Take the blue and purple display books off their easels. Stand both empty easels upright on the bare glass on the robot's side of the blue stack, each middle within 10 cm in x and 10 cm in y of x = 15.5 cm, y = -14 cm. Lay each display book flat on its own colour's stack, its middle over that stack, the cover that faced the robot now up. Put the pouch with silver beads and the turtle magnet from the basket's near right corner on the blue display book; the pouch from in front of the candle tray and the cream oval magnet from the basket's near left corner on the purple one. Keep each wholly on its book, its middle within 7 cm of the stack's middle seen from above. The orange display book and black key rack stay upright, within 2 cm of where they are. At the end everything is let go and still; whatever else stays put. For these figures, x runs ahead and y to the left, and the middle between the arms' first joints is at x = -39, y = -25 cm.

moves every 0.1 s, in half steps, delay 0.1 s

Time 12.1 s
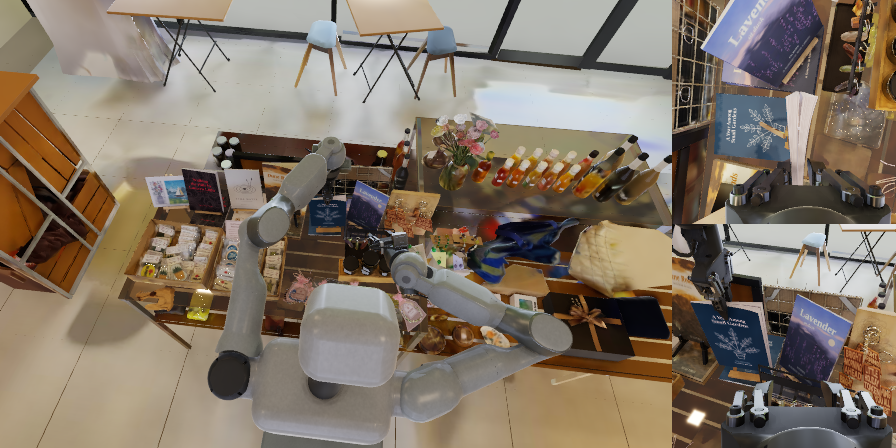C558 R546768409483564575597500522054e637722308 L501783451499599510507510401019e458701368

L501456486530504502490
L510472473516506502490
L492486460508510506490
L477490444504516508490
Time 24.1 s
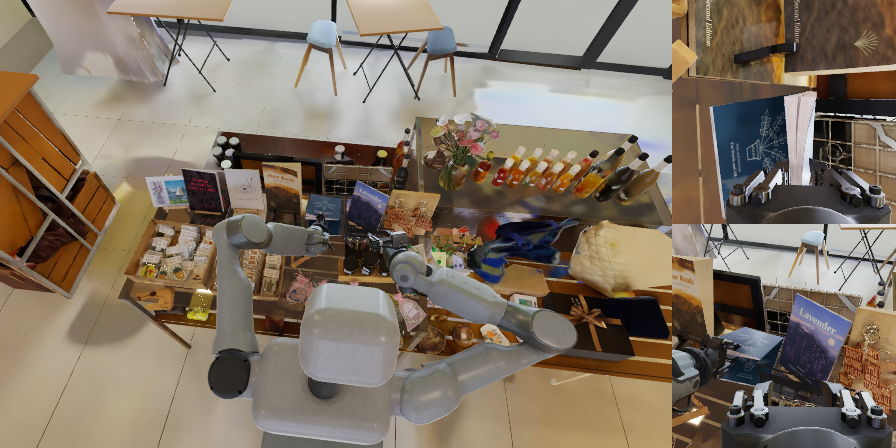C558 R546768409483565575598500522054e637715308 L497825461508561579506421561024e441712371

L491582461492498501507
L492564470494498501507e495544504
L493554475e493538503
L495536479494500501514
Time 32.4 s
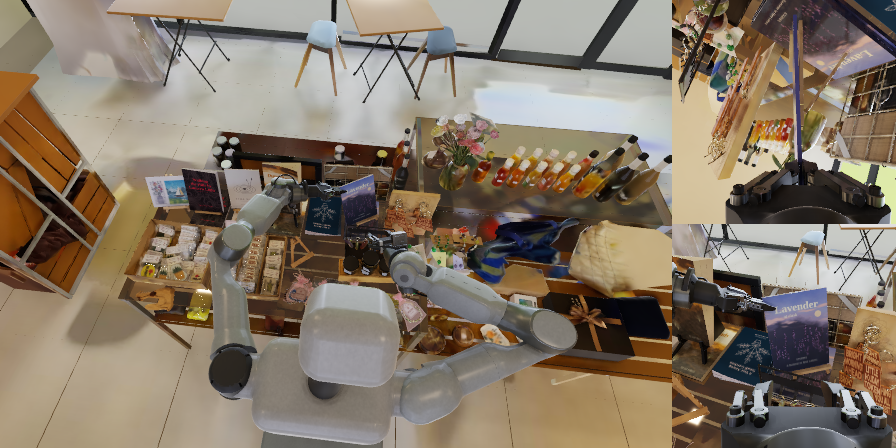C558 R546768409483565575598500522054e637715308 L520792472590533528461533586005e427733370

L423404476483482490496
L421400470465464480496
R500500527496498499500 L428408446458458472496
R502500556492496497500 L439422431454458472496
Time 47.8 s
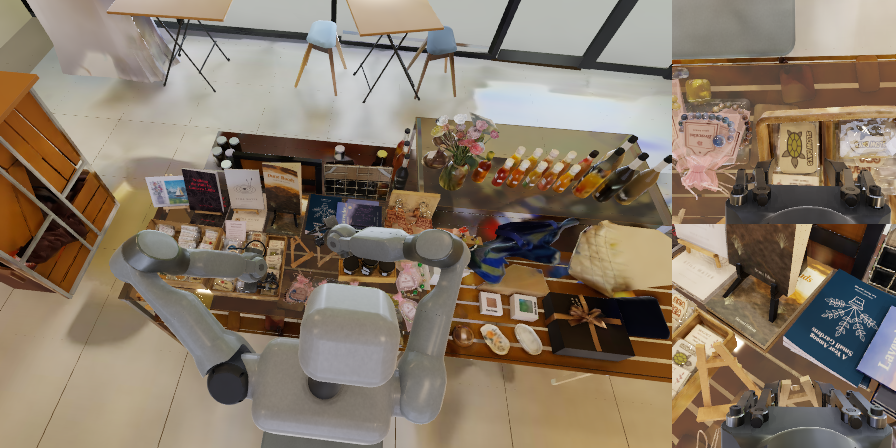C558 R496818430473584547587501549046e581702355 L444832386502598519401500511057e396688341

R496492505502500501507e514518501 L504558515
R504464491e534504490 L503548512
R512438477 L503538510
R516428475 L500520507500502500494
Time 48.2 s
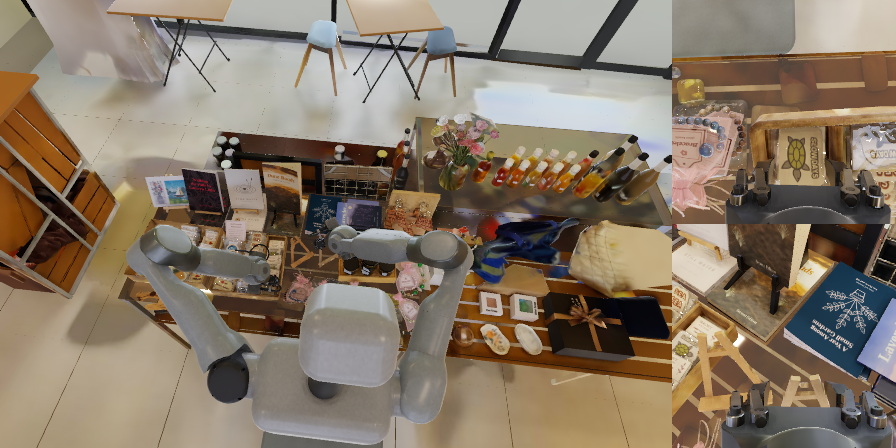C558 R497817427473584546587501549061e584703354 L444842388502598519401500512057e399695348

R514428481 L499508504500502500494
R509454491 L498502503500500500488
R502474504 L498502499500500500488
R500488507 L499482494500500500488
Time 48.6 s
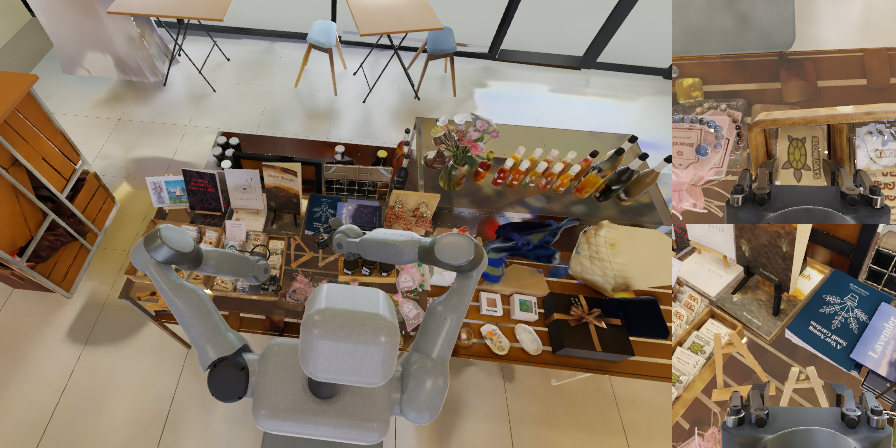C558 R499808423473584547587501549061e589697350 L445844389502598519401500513049e400696349

R498490506 L499462492500500500489
R498490506 L499454492500498500494
R498490506 L499456494500498500494
R499492504e504508501 L500474497500500500494e484490478
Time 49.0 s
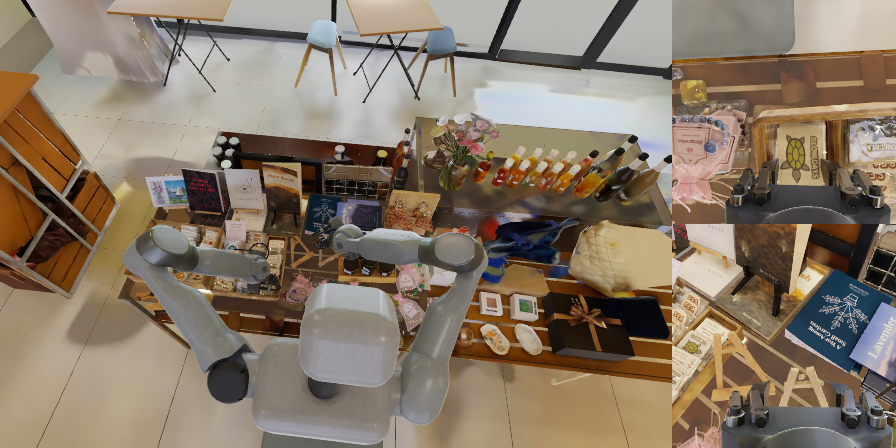C558 R499807423473584547587501549061e589697350 L445837387502598518401500513047e398692346

R499494504e504508501 L500490500503500500504e487502488
hold
hold
hold
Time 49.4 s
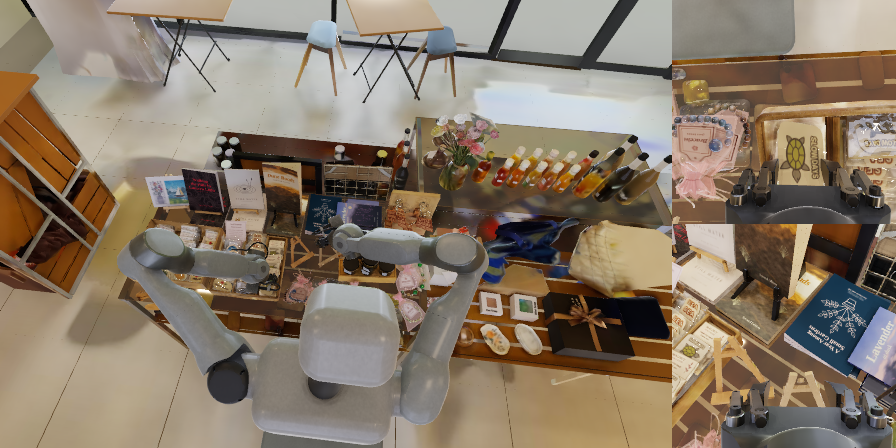C558 R499806424472584548587501549061e590697350 L445835387502598519401500513047e397691344

hold
hold
hold
hold
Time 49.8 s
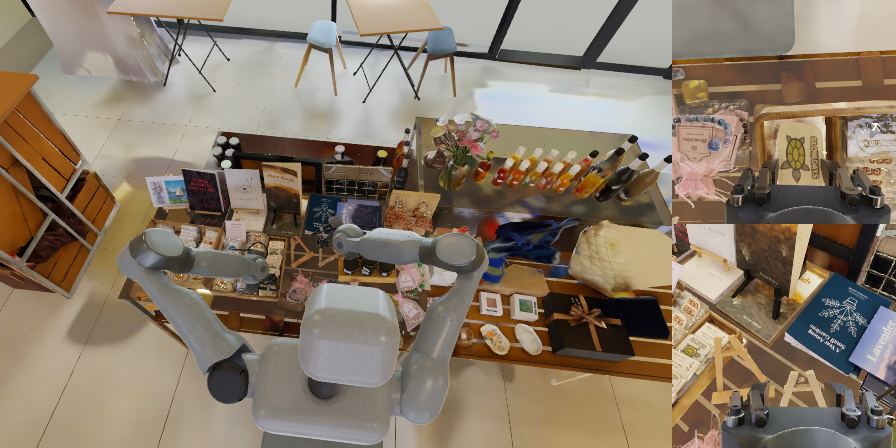C558 R499806423472584547587501549061e590698350 L444835387502598519401500513047e396692344

hold
hold
hold
hold
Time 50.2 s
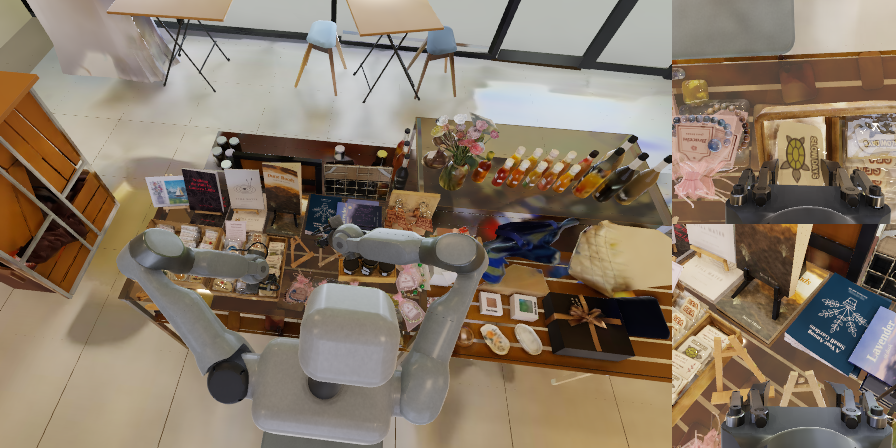C558 R499806423472584547587501549061e590698350 L444835387502598519401500513047e396692344

hold
L499514504
L500528507
L499536504
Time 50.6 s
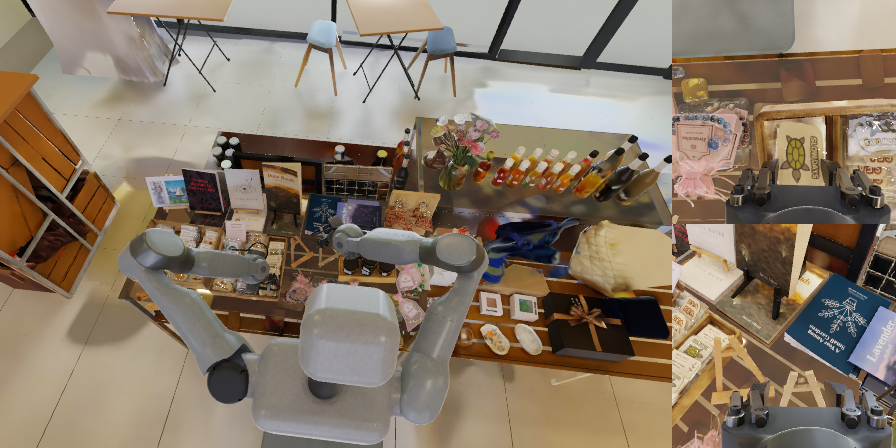C558 R499806423472584547587501549061e590698350 L444837387502598520401500513047e397693345

L501536506
L501530506
L500524503
L500514500497500500514
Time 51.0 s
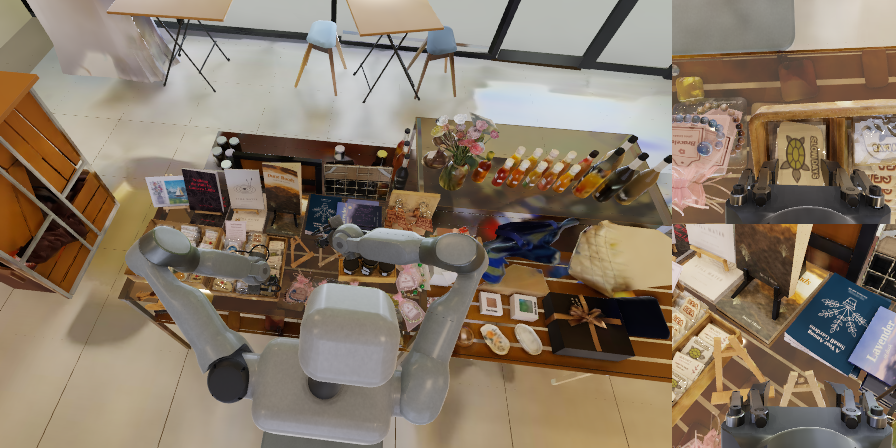C558 R499806423472584547587501549061e590698350 L444842389502598520401500513047e398696348

L501508498497500500510
L501504498498500499507
L499506494
L498504496
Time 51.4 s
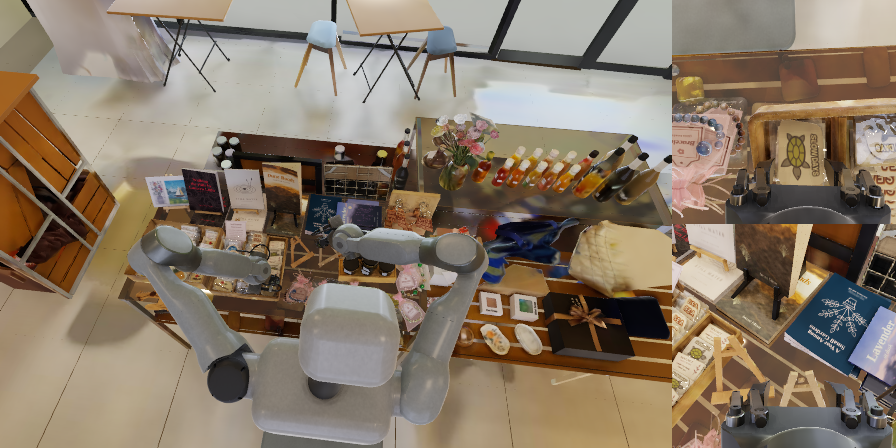C558 R499806423472584547587501549061e590698350 L445843389503598519401500513055e399697349

L498504496
L498500496
L498496496
L498496496
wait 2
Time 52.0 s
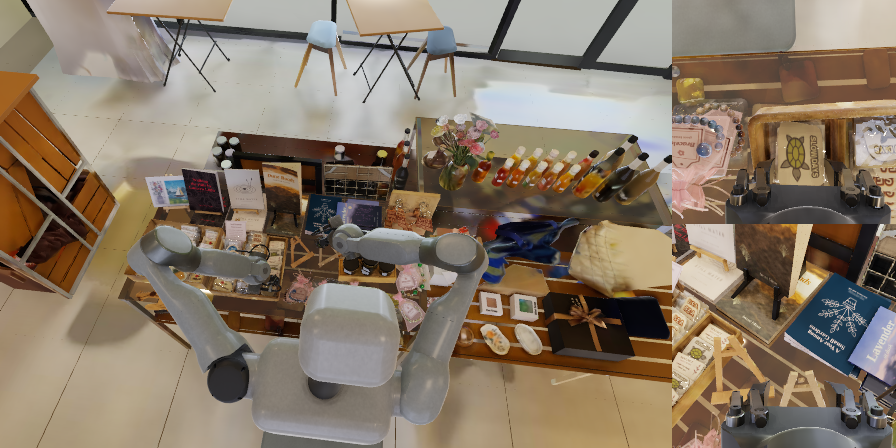C558 R499806423472584547587501549061e590698350 L445843389503598519401500513055e398697349

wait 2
L500498500500500500494
L500498500500500500494
L500500500500500500488
L500500500500500500488
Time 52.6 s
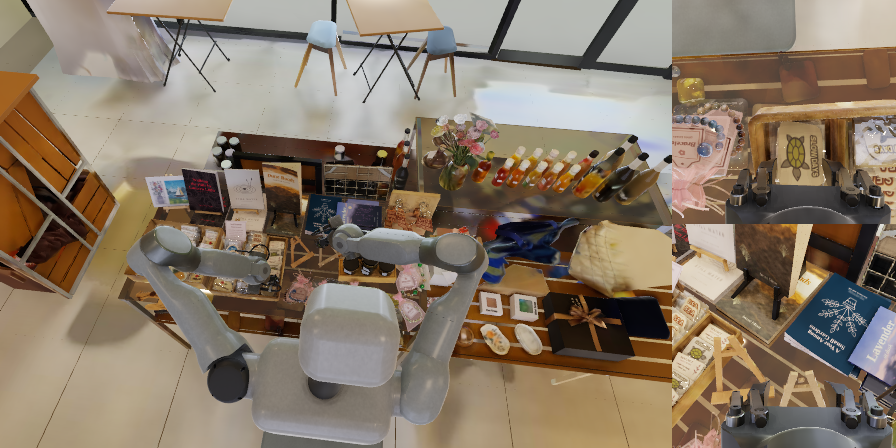C558 R499806423472584547587501549061e590698350 L445843389503598519401500513050e398696348

L499480494500500500488
L499460492500500500490
L500454493500500500494
L502458494502500501494
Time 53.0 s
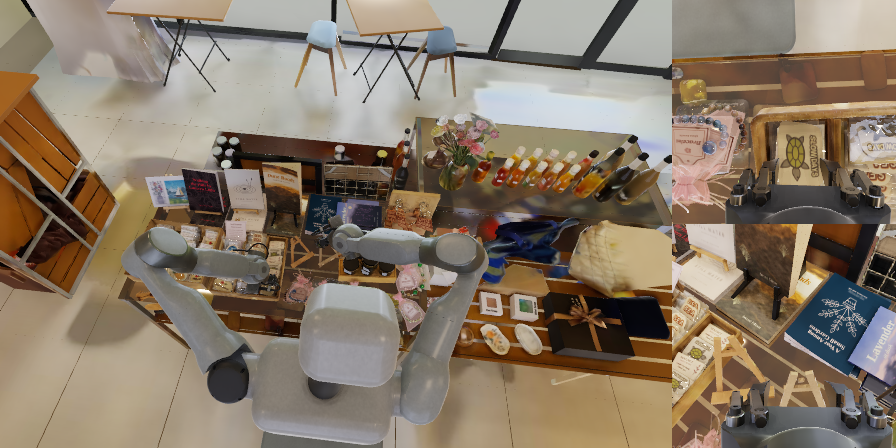C558 R499806423472584547587501549061e590698350 L444838387503598519401500513046e397694346

L501476496502500501494
L501492498500500500504
hold
hold
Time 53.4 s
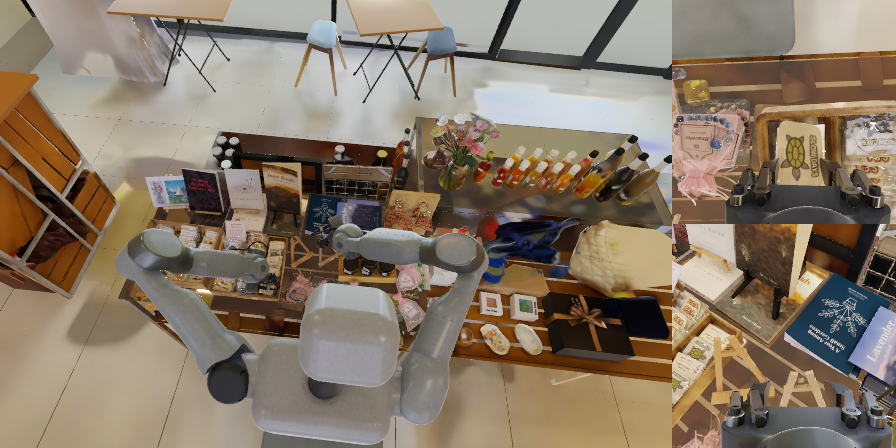C558 R499806423472584547587501549061e590697350 L444834386502598519401500513046e396690343

hold
R508496486500486493500 L500472497
R516494475501472486500 L499444492
R535484449504444474500 L515414516503518502500
R549476429507422463500 L528400540504534505500
